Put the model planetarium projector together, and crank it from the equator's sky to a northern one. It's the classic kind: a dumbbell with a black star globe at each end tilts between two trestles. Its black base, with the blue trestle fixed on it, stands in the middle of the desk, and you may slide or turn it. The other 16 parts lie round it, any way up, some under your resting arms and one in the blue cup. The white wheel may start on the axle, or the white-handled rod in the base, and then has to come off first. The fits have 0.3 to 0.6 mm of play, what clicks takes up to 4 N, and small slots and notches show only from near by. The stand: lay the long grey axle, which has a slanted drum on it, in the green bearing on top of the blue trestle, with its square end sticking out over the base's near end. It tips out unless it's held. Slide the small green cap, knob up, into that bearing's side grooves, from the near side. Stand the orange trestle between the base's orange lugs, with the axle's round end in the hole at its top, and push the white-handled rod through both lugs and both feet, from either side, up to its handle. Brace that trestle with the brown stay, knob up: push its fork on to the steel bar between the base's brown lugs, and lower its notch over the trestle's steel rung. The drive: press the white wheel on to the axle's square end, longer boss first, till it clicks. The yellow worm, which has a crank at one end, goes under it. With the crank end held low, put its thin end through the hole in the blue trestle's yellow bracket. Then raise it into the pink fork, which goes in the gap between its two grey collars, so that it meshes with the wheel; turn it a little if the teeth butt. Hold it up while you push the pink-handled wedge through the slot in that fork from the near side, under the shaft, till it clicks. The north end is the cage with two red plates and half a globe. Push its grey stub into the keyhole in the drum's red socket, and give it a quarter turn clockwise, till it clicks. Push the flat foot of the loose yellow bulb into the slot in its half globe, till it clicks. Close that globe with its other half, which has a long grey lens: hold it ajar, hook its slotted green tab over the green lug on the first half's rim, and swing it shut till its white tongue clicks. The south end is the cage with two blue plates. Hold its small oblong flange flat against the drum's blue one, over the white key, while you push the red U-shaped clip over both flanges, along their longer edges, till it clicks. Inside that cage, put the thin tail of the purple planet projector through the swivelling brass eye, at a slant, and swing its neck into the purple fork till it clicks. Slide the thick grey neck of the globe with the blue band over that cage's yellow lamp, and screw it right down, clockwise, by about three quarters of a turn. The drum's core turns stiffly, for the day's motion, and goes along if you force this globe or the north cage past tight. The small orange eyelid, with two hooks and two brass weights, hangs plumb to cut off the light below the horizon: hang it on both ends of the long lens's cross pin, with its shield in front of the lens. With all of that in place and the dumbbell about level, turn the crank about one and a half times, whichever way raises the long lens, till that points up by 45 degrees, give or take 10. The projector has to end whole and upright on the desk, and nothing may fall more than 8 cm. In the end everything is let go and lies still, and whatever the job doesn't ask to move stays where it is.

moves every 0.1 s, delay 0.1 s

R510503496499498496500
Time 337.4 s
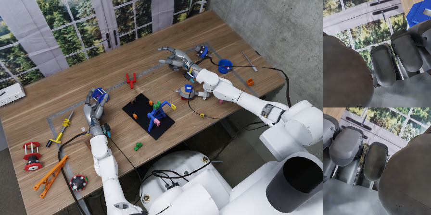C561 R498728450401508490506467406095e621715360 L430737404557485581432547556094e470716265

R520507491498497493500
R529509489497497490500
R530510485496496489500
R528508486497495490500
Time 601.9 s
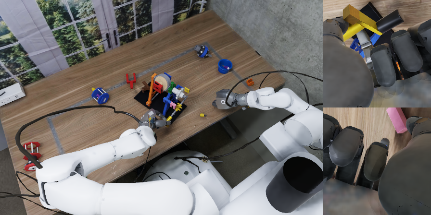C561 R579766410514570570598500480034e666695323 L506750373568573507442547566015e434651282

R499509508
R500505506
R500504505
R500505506
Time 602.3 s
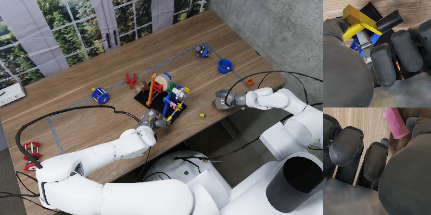C561 R580769412514570570598500480034e665696324 L506750373568573507442547566015e434651282

R500505506
R500503504500500500488
R499501502500500500488
R499500501500500500495
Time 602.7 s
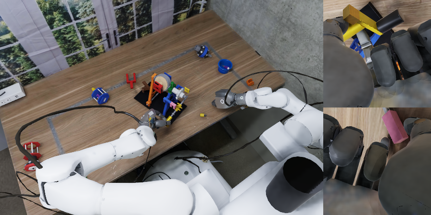C561 R580770414514570570598500480027e665696325 L506750373568573507442547566015e434651282

hold
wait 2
R499503501500500500491
R499506501500500500491
R500507501
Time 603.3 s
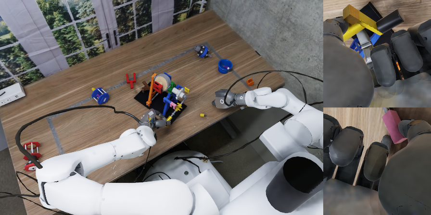C561 R579771414514570570598500480014e665697326 L506750373568573507442547566015e434651282

R501506499500500500486
R502505498500500500486
R502505497499500500489
R502505497499500499489
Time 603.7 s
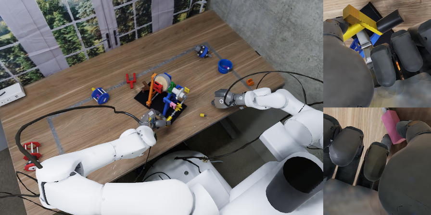C561 R579771415513570571598501480013e665697326 L506750373568573507442547566015e434651282

R502505497499500499489
R502505497
R503505497
R503505497
R502505497
R502505497
R503505497
R503505497
R502505497
R503498497
R503492497
R498479498499498500490
R493469500499497501490
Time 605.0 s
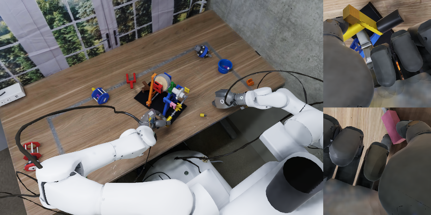C561 R579769413514571569598500481013e665696326 L506750373568573507442547566015e434651282

R482472500498492504490
R472477499497488506490
R480486500498491504490
R481488498497490504490
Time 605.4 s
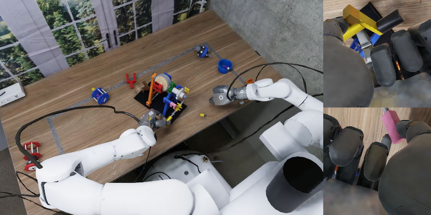C561 R571759412500574567600506494013e665693334 L506750373568573507442547566015e434651282

R475487493494486505490
R473481492493485506490
R475479491493485506490
R478475489493485506490
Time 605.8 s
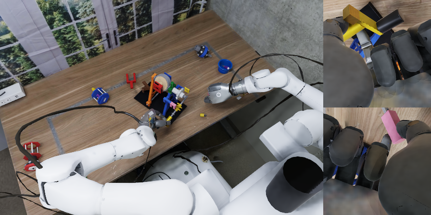C561 R562754408483579559598513511013e664690343 L506750373568573507442547566015e434651282

R480472487493485506490
R484468486492485506490
R486465485491486506490
R490464486492488506490
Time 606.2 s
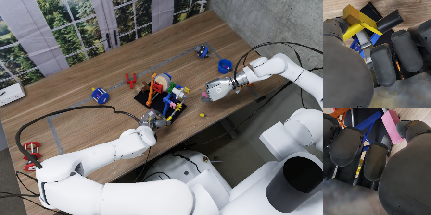C561 R554741402464582543592525530013e662683354 L506750373568573507442547566015e434651282

R493464486493488505490
R496471489494491503490
R497477493496494502490
R499489496498497501490
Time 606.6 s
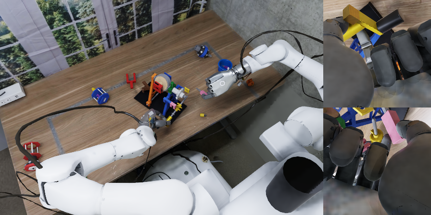C561 R551728396453583529585534541013e660677362 L506750373568573507442547566015e434651282

R500497500
hold
hold
hold
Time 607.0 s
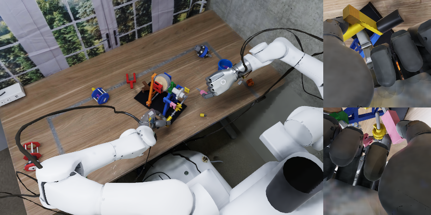C561 R551727396452583527584535542013e660676363 L506750373568573507442547566015e434650282

hold
L498496504499499500490
L496492507498498500490
L496488511499499501490
L496488511499499502490
L499492508
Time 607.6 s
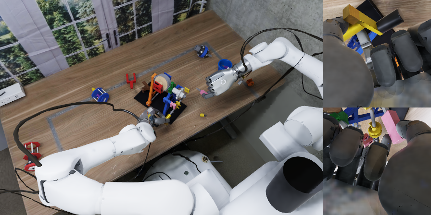C561 R551727396452583527584535542013e660676363 L505747375567574506440549563015e435649284

L501495507
L502497505
L502498504
L501499503
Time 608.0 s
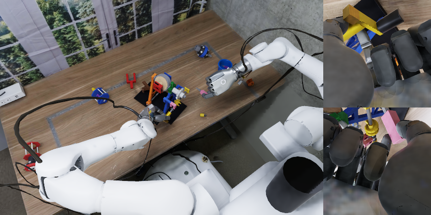C561 R551727396452583527584535542013e660676363 L506745377567574506440549563015e435647286

hold
hold
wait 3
L500499501
hold
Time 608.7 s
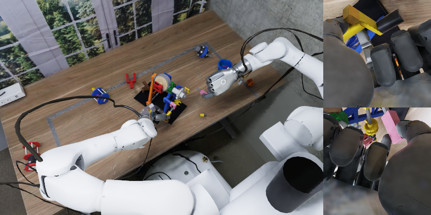C561 R551727396452583527584535542013e660676363 L506745378566574506440549563015e435647286

L501499501
L501499502
L501499502
L501500502
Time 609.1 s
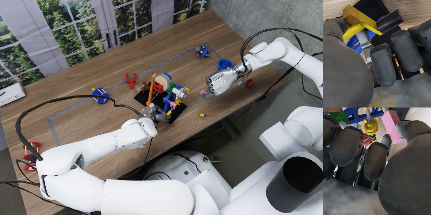C561 R551727396452583527584535542013e660676363 L506745378566574506440549563015e435647287

L501500501
L501499502
L501499502
L502499503
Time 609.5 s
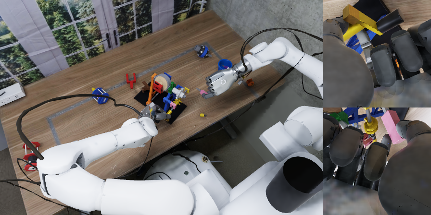C561 R551727396452583527584535542013e660676363 L507745379566574506440549563015e435647288

L503499504
L503498505
L502498504
L501499503
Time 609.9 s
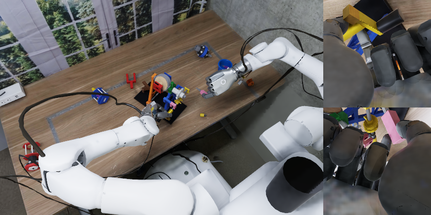C561 R551727396452583527584535542013e660676363 L508744380566574506440549563015e436647289

L501499503
L501499502
L500499502
hold
